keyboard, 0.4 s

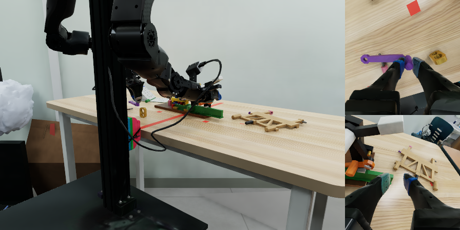R 144 144 788, 76 29 58, 65 -35 -68, 21. L -133 179 916, 21 97 10, 47 -1 -88, 12. Camera 230, 0 25 97, 100 0 0

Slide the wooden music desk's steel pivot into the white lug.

R> x1 L> a29 r6 w32 e8 l1 x12
